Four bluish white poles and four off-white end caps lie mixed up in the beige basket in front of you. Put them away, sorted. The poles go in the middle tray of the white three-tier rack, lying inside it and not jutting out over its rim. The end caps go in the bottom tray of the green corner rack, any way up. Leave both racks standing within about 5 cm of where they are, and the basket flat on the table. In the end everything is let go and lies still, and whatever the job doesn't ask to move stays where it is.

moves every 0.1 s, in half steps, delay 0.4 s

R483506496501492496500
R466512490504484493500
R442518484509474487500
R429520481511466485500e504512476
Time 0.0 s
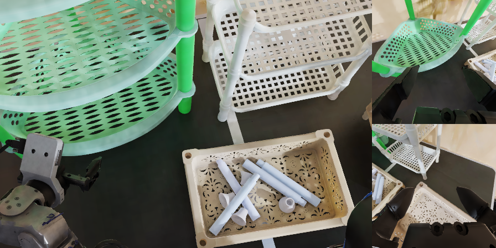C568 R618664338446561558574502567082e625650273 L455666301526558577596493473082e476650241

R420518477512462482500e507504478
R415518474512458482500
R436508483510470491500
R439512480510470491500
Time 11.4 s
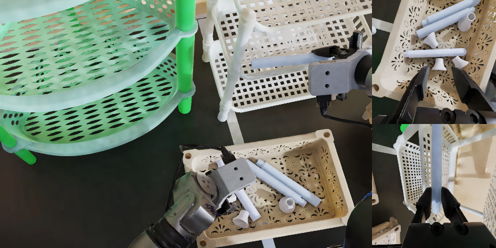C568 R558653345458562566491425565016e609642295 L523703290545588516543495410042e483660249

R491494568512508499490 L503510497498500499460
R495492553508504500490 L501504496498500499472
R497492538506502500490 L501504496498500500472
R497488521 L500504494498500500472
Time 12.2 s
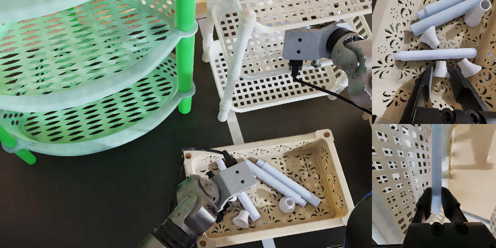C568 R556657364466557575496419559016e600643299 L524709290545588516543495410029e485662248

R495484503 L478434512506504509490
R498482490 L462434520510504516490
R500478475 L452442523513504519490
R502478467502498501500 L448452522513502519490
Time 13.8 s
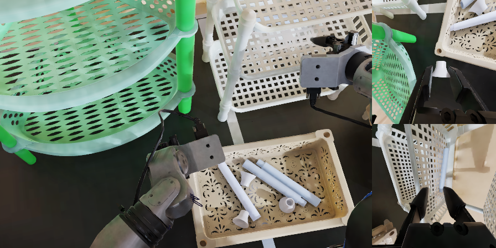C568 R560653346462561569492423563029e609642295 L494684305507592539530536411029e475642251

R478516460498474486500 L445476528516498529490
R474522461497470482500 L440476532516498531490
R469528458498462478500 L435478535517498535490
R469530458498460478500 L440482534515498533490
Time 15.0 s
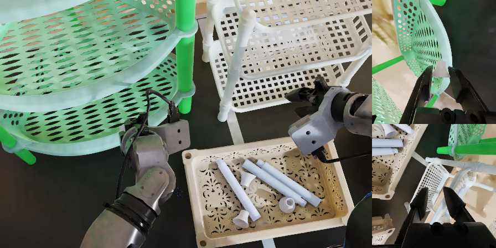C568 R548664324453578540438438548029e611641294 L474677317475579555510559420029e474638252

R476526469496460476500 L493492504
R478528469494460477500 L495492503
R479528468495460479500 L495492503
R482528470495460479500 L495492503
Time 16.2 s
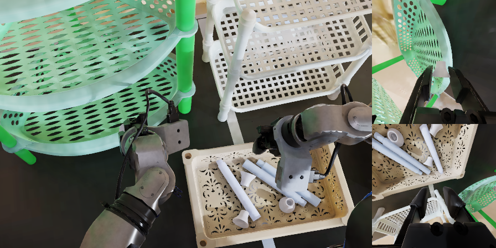C568 R537680306472596503404473489029e596638301 L474677317474579556510559420029e474638252

R493516481497476486500e464476505 L494494501
R494516483495480489500 L496494501
R494516483493482489500 L496494501
R490514484496480491500 L494494501
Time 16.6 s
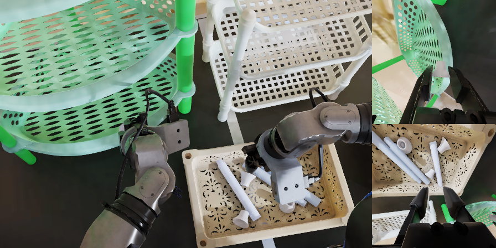C568 R535685300486599495407485466029e588637302 L474677317474579556510559420029e474638252

R492506492497488495500 L494494501
R495506495499492496500 L496494501
R493506498499492496500e481484499 L496494501
R493508496499490496500e477484500 L496494501
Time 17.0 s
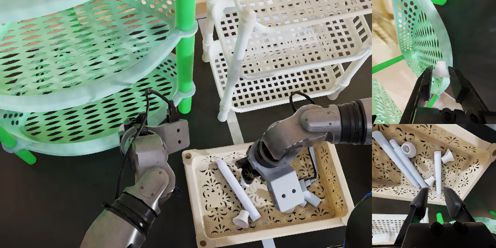C568 R534689297494599491411491454029e583636303 L474677317474579556510559420029e474638252

R493510496497492497500 L496494501
R494510493497494497500 L494494501
R493502496 L496494501
R494498500 L496496501
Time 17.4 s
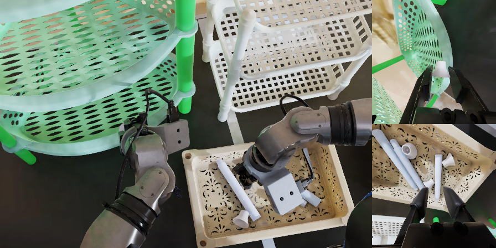C568 R534691296498600491414494449029e580636302 L474677317474579556510559420029e474638252

R494494501
R492494502
R492494502
R492494502
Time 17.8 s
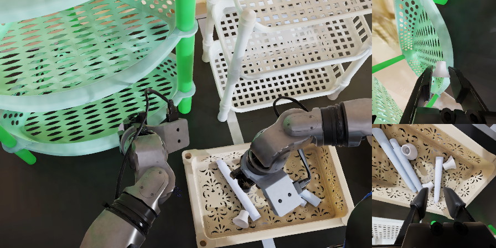C568 R534693295501599489416495447029e578635302 L474676317474579556510560421029e474638252

R494494501
R494494501
R494494501
R494494501
R494494501
R494494501
R494494501
R490516494497504495500 L487502516506500509490
R486538487495506489500 L475504533513502517490
R491552488495508489500 L467510556513502517490
R497554497498506492500 L468512568511502512490
R499536504 L476510552505502505490
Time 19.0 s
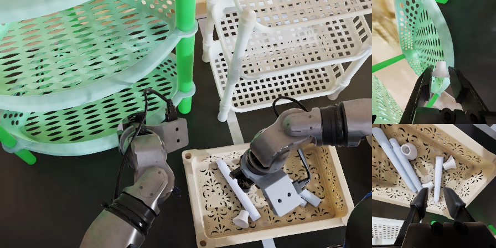C568 R533693295501599489415495447029e576636301 L473676318473578557510561421029e474639253

R500534502 L479520547500500500490
R500536500 L483528554497500497490
R500536498 L490542556494500493490
R500528502 L485548545490500492490
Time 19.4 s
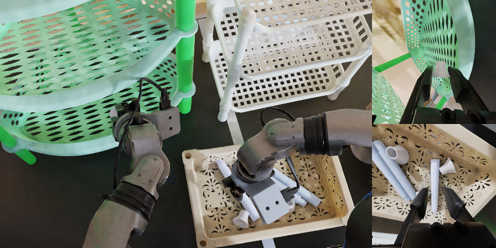C568 R532702292506599486414498449029e572641300 L467677327468571562505567426029e477641258

R503516503502500500470 L491544531490500492490
R500508502500500500470 L494538526492500492490
R500504500500500500484 L498530517493500496490
R500504500500500500484 L502522514495502495490
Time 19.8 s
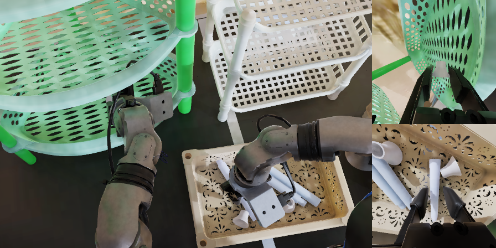C568 R532707292506599486414498450029e571643298 L465683336469573561507565425029e481644265

R500502500500500500484 L503514512
L507510511498502499490
R501488498500502502490 L508504508
R502474500 L508500508
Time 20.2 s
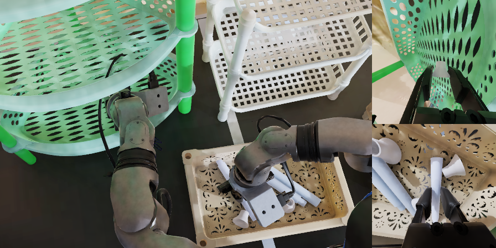C568 R532707292506599486414498450016e571644298 L463689339471577557510561422029e486645271

R501460498501506504490 L508496508500504500516
R497452497501508506490 L510494508500504500516
R499450496502510508490 L512494507500504500514
R499448496502510508490 L510494508
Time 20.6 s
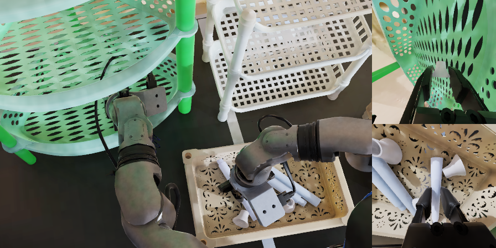C568 R533706293505599487413498450016e572643299 L463691340472578556511560421029e488645273

R500446498502512510490 L513492503
R500444500503514512490 L514486497
R503436505504520516490 L519478487
R504428509507524519490 L524474480
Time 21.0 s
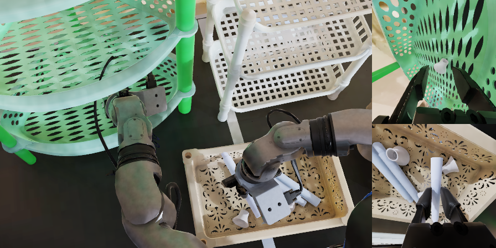C568 R533699293502599488411496455016e577639301 L463691340472578556511560421043e488645273

R508422515508530523490 L532466471
R508420515508534525490 L537460466
R509424520509536527490 L539454457
R508430523511536528490e554460492 L541450457
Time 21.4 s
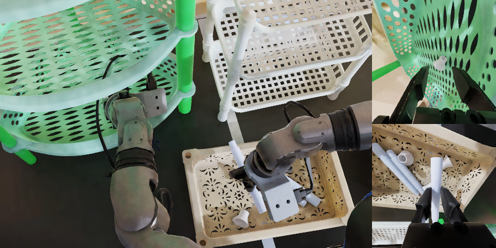C568 R535689295493599492407491466016e584634303 L463688337471578555510560420043e484644269

R511438528511538528490e551464489 L548456453501506496500
R511442528509538527490 L554462451498506492500
R511452528506536525490 L569478454493512487500
R510454532509534527490 L580490457488516485500
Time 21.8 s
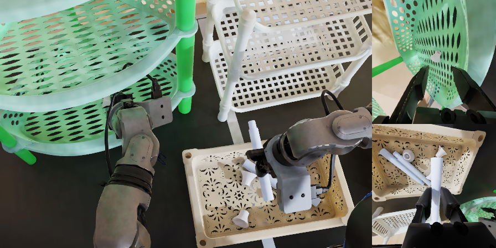C568 R538676299479598501403479485016e594629302 L467682329471578555510560420043e479642261

R506466525507524521490 L564500469489514488500
R509470527507524519490 L565506471486516487500
R510470531507528521490 L571512470483520484500
R509474529506526517490 L561512474484518486500
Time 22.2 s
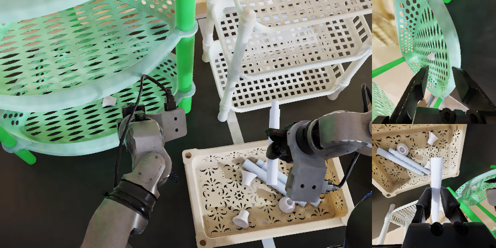C568 R541668304466593512406466505016e602625300 L476677321478582553508556418043e475640256

R510474531505526519490 L566512475484518486500
R511472536505528521490 L577514472481520482500
R513476534507526519490 L566512477484518486500
R511476534507526519490 L568514474482520486500
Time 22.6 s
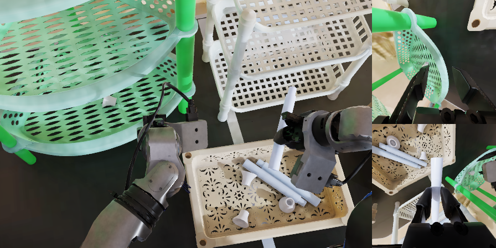C568 R544663308460589522412456517016e607624297 L486678316489587548504549413043e475640256

R514474540507530521490 L573516471480522485500
R513478536506526517490 L566514475482520486500
R514478538507524519490 L565514471482518486500
R515476544507528521490 L573516469481520484500
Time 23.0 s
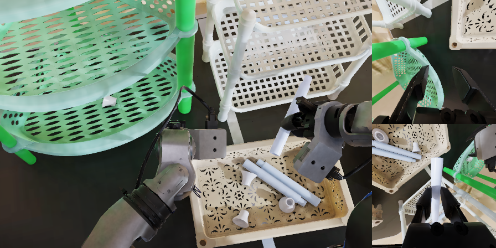C568 R546660313455584530420447528016e611623295 L496680312499591541499541409043e476641257

R514478540507526519490 L567514471484520486500
R512476540507526519490 L566514469482520488500
R515476544507526519490 L572516465480520487500
R515480542506524517490 L568514468482520488500
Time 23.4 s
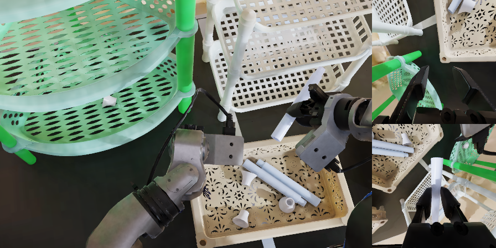C568 R549657319452578539431438539016e613624293 L507683308511594531492532406043e478643260

R512480538506520515490 L557516471485516489500e514500521
R511480534505518511490 L549516475487516491500e511496520
R510480532505516511490 L549518473485514491500
R509482529504514509490e500512502 L543518475487512491500
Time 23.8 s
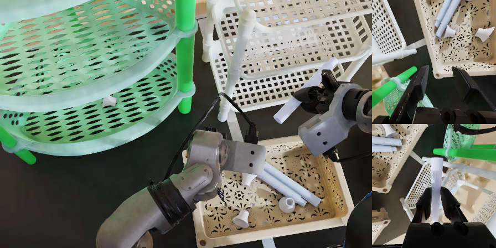C568 R551654325450573548443431545016e615624292 L518685304521596521484524404043e481645263

R505486519506508507490e500512502 L533516483490510494500
R504486516507506504490 L526516487493508496500
R503486512507504502490 L523516486493508496500
R502490510 L522514488495506495500
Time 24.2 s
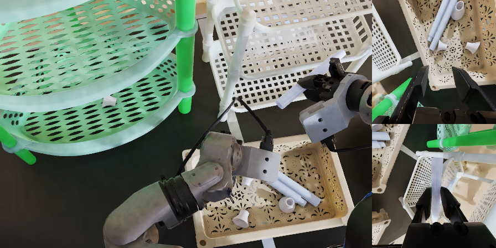C568 R552653329451570552451428549016e615625292 L525687301527595513479519404043e483646266

R502492508 L522514488495506495500
R502492508 L522514488493506498500
R502492508 L518512489493506498500
R502492508 L514510490496506499500
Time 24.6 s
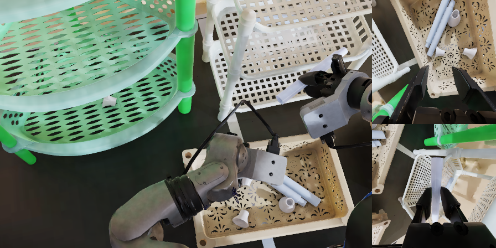C568 R552652329451569554452427550016e615626292 L528690300529595511477518404043e484648267

R502492508 L509504494
R502492508 L510502491
R502494508 L508502492
R501496506 L508502492
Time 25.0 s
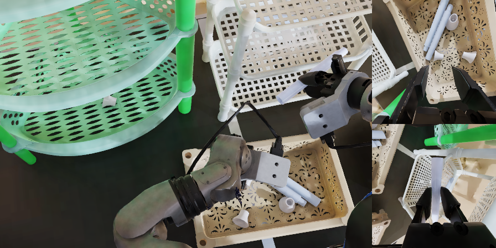C568 R552652329451569553452427550016e615626292 L529691300530595508476516404043e485649268

L508502492
L509502494
L509502494
L508502492
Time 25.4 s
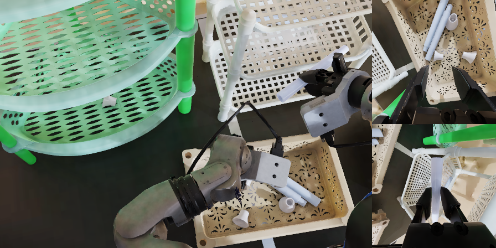C568 R552651330451568555453426549016e615626292 L530691299530595508475516404043e485649268

L508502492
L509502494
L508502492
L508502492
R495502522503508503490 L515526494505506495490
R491502546506516507490 L519552495510508491490
R491504562509526512490 L522564498508508492494
R496504567514534513490 L523560502505508495500
R496504565514534513490 L521552503501506498500
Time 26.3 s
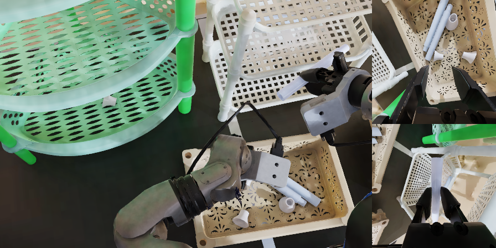C568 R552651331451567556454426549016e614627293 L530692299531595509475517405040e486650267

R498506565511534512490 L517550502
R498506566508526506490 L515538500
R496508567505518503490 L514532498
R495510563504510499490 L513518495500504500466
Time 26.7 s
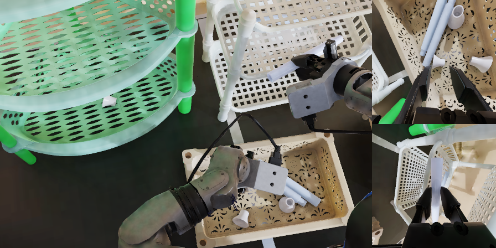C568 R549653341456560566468420551016e608630297 L532703300534593512474521406034e487654265

R491512554504506499490 L513510493500504498466
R493508539 L512504491500504498476
R495504528 L510504491498504499476
R496496516 L510504489498504499476
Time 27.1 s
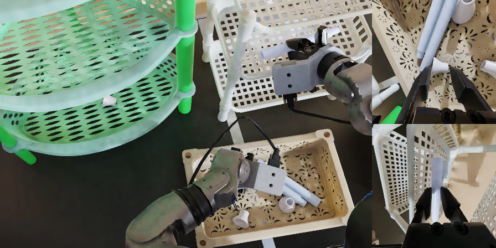C568 R548655352463558573477419553016e602633300 L533708302533593513474522406025e489657265

R496496507 L510504489
R496492501502498501515 L506488490
R496492501502498501515 L500474492500502500490
R496492499502498501512 L486450495502496501490
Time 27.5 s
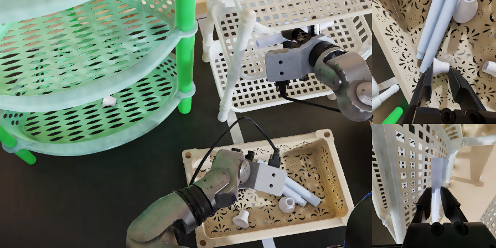C568 R548658357465558574478418553016e599634301 L533708302534593513474522406025e489657265

R496492501 L476432502506492500490
R499486488 L460434504509486504490
R502482475 L454440507509484504490
R504478466502496500500 L454450507512484505490
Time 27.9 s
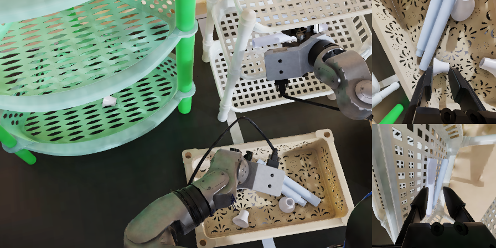C568 R548658358465558574477418553029e599634301 L531705302532594514475523406025e487655264

R505476462502494501500 L449456511512482505490
R506476457502494501500 L441462513514478507490
R502478458502492501500 L443470510512478505490
R503486456502492500500 L443472512514478507490
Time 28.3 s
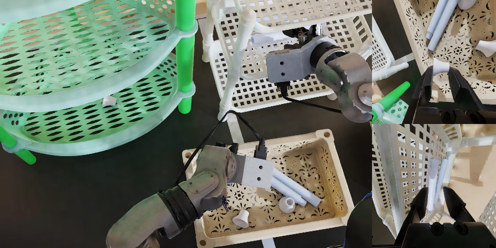C568 R548657355464558574477418553029e601633300 L521695304525594524485528405025e481649261

R505488453502492501500 L439472513515478509490
R505488455500492502500 L441474513515478509490
R501494456501488498500 L439474511515478509490
R499502455500484494500 L435472512517476508490
